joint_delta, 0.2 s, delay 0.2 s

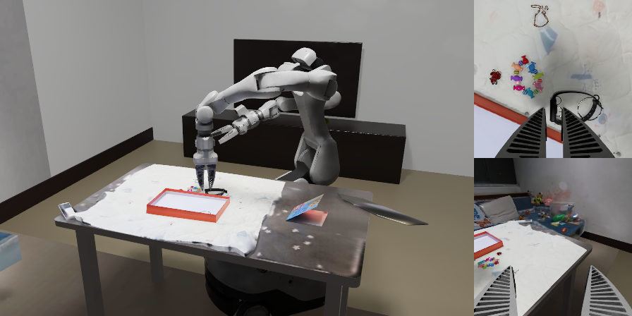R joints -144 3 8 -167 5 -25 7, 354 -244 157, 93 4 -37, 3 -100 -1, 119. L joints -34 24 121 -94 -44 48 -51, 505 82 44, 0 0 -100, -99 16 0, 26. Camera 955 1754 808, -32 -88 -34, -94 34 0

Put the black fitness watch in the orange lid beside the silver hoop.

L506503501501501498505502
